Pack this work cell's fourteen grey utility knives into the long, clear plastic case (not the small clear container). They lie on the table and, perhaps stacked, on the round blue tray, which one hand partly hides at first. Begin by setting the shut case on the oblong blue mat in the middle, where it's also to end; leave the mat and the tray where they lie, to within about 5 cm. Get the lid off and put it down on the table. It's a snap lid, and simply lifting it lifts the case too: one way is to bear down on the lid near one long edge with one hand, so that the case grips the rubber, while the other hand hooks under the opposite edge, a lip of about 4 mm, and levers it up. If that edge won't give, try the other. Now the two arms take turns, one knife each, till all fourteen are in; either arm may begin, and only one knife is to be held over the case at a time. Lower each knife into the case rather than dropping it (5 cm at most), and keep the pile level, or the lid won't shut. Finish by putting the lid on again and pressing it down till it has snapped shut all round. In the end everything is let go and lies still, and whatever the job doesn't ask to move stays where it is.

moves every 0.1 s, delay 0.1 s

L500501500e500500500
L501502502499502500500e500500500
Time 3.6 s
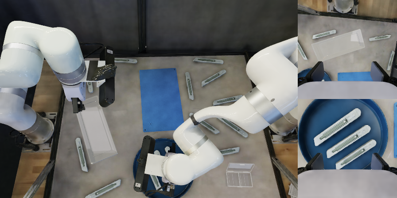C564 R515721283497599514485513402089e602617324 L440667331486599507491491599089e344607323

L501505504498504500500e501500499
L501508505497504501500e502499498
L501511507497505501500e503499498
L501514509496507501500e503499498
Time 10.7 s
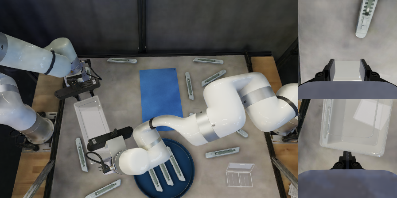C564 R453734287450586509421460453000e579649314 L424735361512595472592500538051e364602323

R499497501 L500498498
R501491501 L500491499
R501487501 L501487501
R501488502 L502487501
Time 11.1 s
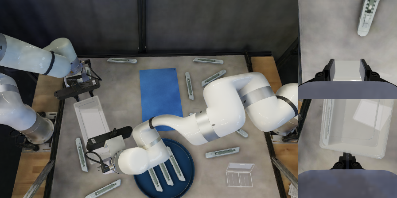C564 R453732287450586509422460453000e579649315 L424733360511595471592501538051e362602322

R501494502 L502492501
R500498501 L501497501
hold
hold
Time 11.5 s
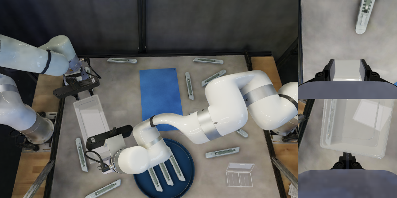C564 R453730287450586509422460453000e580647315 L424731361512595471592500538051e360602320

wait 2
R504500504 L505500503
R507499507500501500500 L510500507
R506500507 L508500506
R505500506 L508500505500501500500
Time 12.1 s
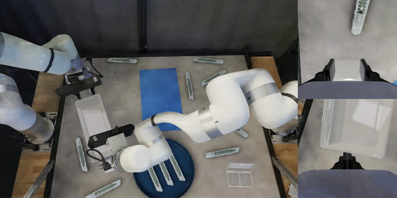C564 R455730289450586509421460454000e581645315 L426731362512595471592500538051e362602322

R507501507501501499500 L510500507
R506500507 L507500506
R506500507500501500500 L508500505500501500500
R507500507500502500500 L511500507500502500500
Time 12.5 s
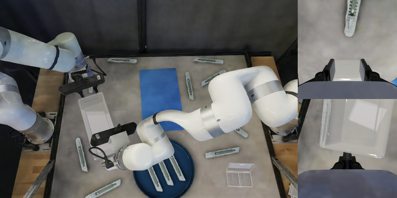C564 R457730291451587510420460454000e582642316 L429731364511595471593500537051e366601324

R506500506 L508500506
R506500506 L507500505
R507500507501501500500 L510500506500501500500
R505501506 L508500505
